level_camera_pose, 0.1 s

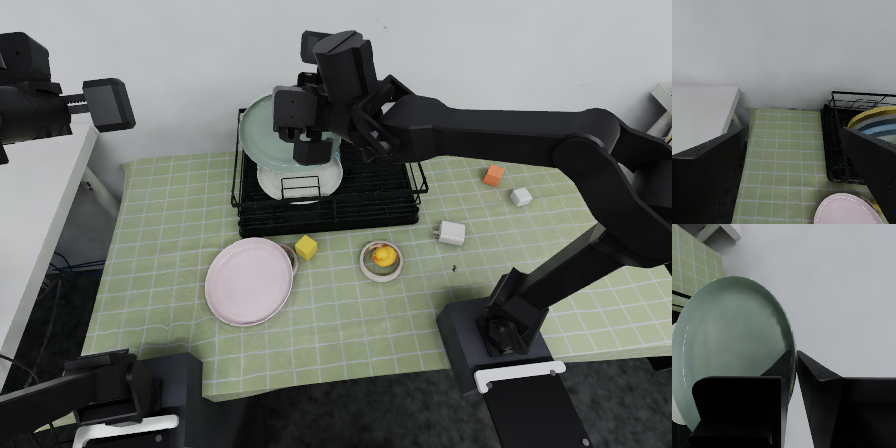R -67 381 501, -55 33 77, 13 -88 46, 3. L -367 348 417, -12 62 77, 99 -1 17, 86. Camera 711, -1 84 54, 100 1 0
R483595375445533577513412546003 L408587354488562577599499517086

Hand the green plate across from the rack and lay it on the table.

R483591374445539574525423558000 L411589353490563577599497515086
